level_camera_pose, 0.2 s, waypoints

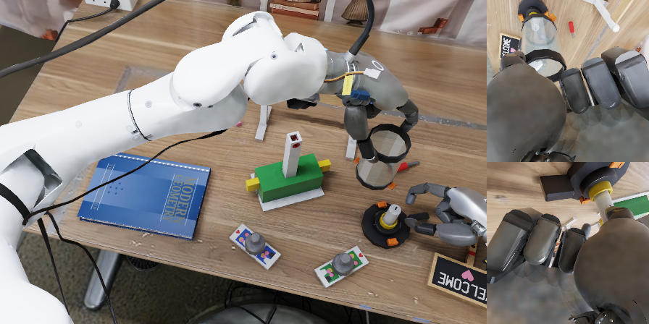R 317 829 391, -71 68 19, -22 4 -98, 29, tips -43 -145 235, -41 -181 234, -11 -138 135, 9 -142 131, 21 -151 119. L 209 612 408, 11 98 -13, 66 3 75, 61, tips -61 138 231, -63 214 230, -18 148 133, 0 151 127, 13 162 117. Camera 903, 0 86 52, 100 0 0
R579707348429568519478504402029t500500500i500500500m500500500r500500500l500500500 L552653352511598487566503575061t500500500i500500500m500500500r500500500l500500500

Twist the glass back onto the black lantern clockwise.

R586704351436576512488506401032t500499500i500501500 L557659351511598487566503575018t500499500i500499500
